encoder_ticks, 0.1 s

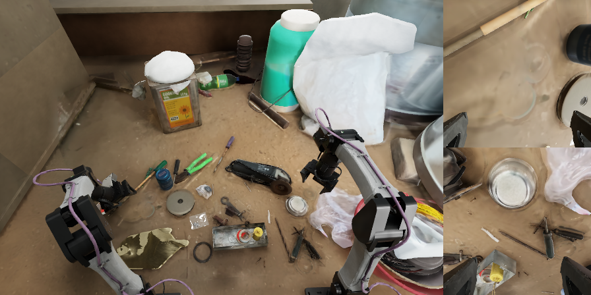R joints 2 110 107 -91 -5 48, 340 -282 201, -8 8 -99, -71 -70 0, 65. L joints 33 116 86 -56 28 5, 369 462 94, 31 -36 -88, 39 -80 46, 79. Camera -61 72 916, 64 -2 -77, -3 -100 -1
2076,3303,3262,1013,1993,2590,65,2429,3367,3025,1407,2362,2108,79

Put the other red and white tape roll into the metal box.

2076,3303,3262,1013,1993,2590,65,2449,3414,3109,1355,2247,2148,80
